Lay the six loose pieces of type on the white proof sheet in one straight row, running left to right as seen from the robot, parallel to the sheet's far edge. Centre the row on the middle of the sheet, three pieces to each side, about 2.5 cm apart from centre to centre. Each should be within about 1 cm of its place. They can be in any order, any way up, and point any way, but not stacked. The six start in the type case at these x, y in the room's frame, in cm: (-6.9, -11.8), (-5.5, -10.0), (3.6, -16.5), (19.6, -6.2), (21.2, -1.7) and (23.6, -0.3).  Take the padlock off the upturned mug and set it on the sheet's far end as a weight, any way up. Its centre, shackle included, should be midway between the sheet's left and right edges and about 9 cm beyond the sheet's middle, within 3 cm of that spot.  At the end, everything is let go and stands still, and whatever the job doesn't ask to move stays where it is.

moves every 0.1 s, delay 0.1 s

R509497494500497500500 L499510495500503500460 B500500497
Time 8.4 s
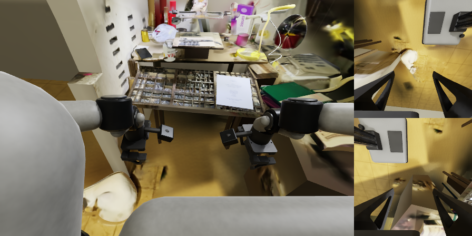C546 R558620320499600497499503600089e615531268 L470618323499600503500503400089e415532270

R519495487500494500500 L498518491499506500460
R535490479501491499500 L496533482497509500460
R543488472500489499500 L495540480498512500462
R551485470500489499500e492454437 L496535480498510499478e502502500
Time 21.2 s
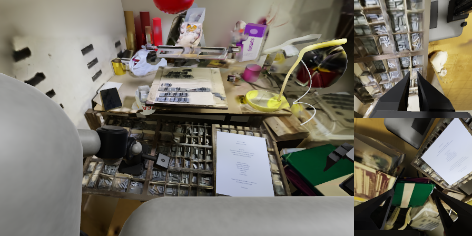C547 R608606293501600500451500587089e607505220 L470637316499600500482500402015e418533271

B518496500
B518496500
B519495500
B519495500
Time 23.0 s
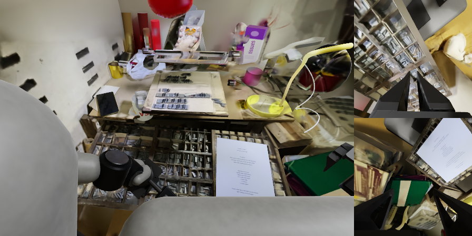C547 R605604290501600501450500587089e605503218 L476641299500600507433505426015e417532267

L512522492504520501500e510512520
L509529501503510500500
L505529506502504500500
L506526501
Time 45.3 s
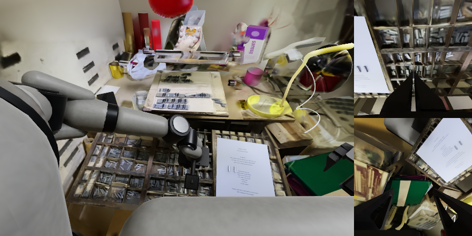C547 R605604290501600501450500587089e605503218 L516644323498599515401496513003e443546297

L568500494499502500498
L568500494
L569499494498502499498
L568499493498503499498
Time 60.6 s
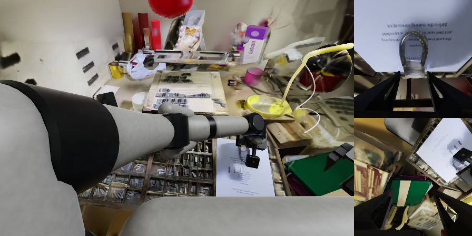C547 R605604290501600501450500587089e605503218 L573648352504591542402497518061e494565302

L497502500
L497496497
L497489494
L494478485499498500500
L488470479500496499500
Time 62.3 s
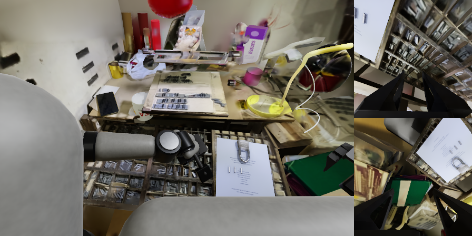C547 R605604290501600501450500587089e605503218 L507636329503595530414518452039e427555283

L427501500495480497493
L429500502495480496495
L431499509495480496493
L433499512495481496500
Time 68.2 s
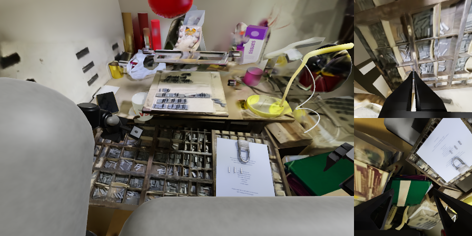C547 R605604290501600501450500587089e605503218 L442641348499599514470513406003e415544271

L556500470500521503498
L561499478500521503498
L564497488501521503498
L570498490500522502498
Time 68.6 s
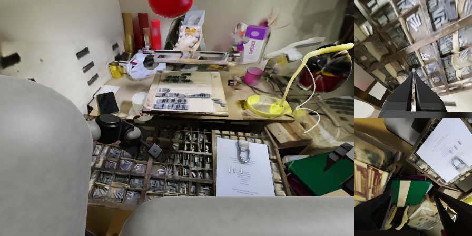C547 R605604290501600501450500587089e605503218 L464642336498599513444510418003e416544271

L569499491500521503498
L571498491501522503498
L572498491501522502498
L570499492500522502498
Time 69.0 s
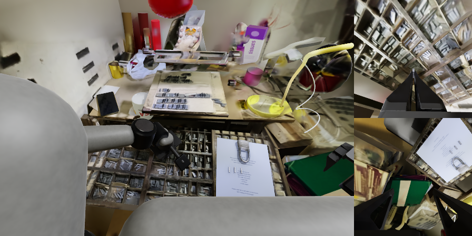C547 R605604290501600501450500587089e605503218 L492642332498599513422507437003e424553281

L568500491500522503498
L569500490501522503498
L571499490501522503498
L570499490500522503498
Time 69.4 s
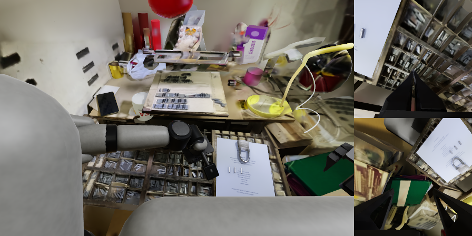C547 R605604290501600501450500587089e605503218 L520643328499599513407504462003e439562292

L570499490500522503498
L570500488501522503498
L570500487501522503498e564501516
L570501486500523503498e568497511
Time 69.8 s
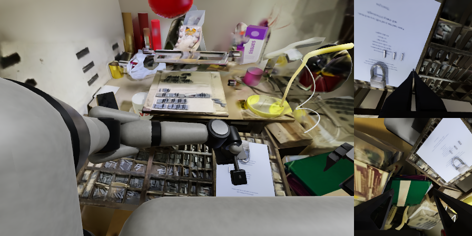C547 R605604290501600501450500587089e605503218 L547644326498599513400499490003e462567300

L561508490500520502498
L555515493500516501498
L531522496500509501498
L512523498500504500498
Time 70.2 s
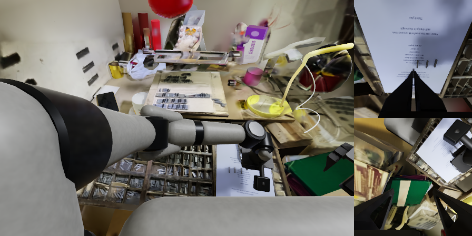C547 R605604290501600501450500587089e605503218 L569649323498599513401496514003e485568302

L502514499
L498506499
hold
hold
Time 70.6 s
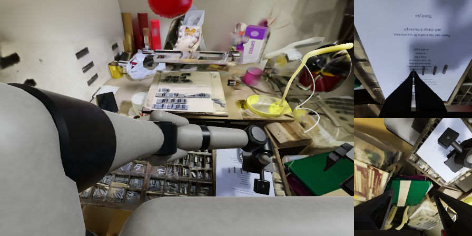C547 R605604290501600501450500587089e605503218 L570654323498599513401496515003e489570301

hold
L500501500501502501515
L500501500501502500515
L500501500500501500512
L498502501
L499494500
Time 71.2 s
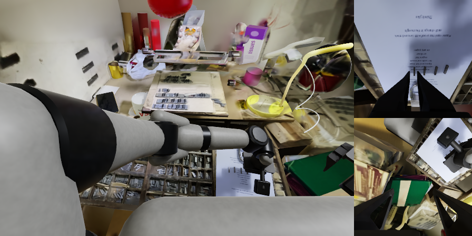C547 R605604290501600501450500587089e605503218 L571654323499599513402496517016e489570301

L499487499
L493475498
L486466500501498500500
L462474508503495501500
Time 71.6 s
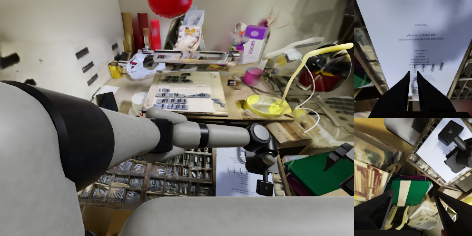C547 R605604290501600501450500587089e605503218 L570647320500599513402497519016e484568302

L442486513503493501500
L427497515503491503500
L426501514503491503500e443475497
L430499511503493501500e447472493
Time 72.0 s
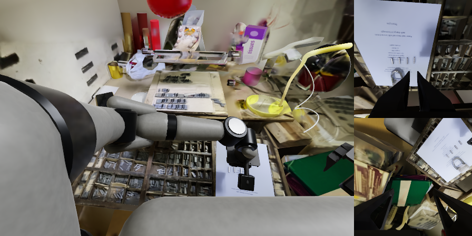C547 R605604290501600501450500587089e605503218 L549641323498598517401496511016e465561303

L432496514504492500500
L431496514505492501500
L430497513505493501500
L431496513504493501500
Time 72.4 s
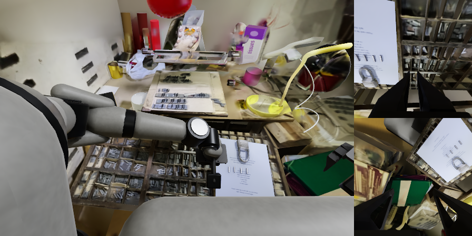C547 R605604290501600501450500587089e605503218 L523640325497598521400496502016e445551298

L430495514504492501500
L431495512505492501500
L432495512505493500500
L432495512504493500500
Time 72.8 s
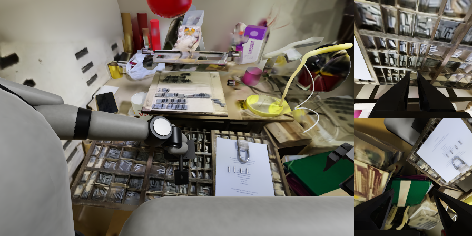C547 R605604290501600501450500587089e605503218 L497639329495596526400497492016e430541287

L431495512504493501500
L432495513504493501500
L433495515504493500500
L433495522505493500500
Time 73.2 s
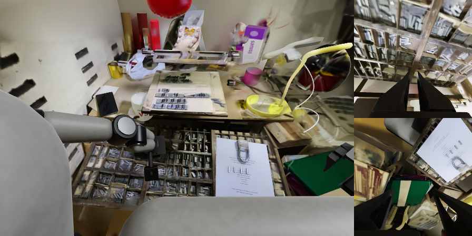C547 R605604290501600501450500587089e605503218 L472637332494595530401499484016e421532276

L434494526505493501500
L439492534505494500500
L443493538505494500500
L449500538505494500500
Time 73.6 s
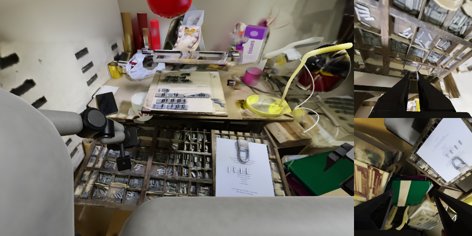C547 R605604290501600501450500587089e605503218 L446636343491593535403500475016e418529271

L456508533503495499500
L477523522
L493530517
L503531511
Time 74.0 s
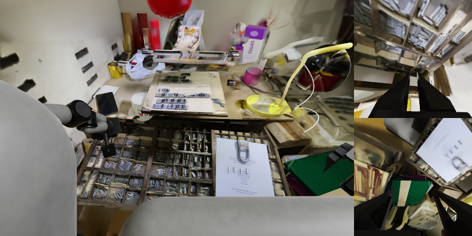C547 R605604290501600501450500587089e605503218 L429640355488591539405501469016e419533275

L503526510
L499513507
L500504503
L501499502
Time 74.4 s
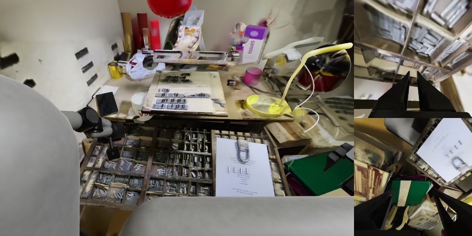C547 R605604290501600501450500587089e605503218 L430648358489592538405501470016e422540279

L501498503
L500499502
hold
hold
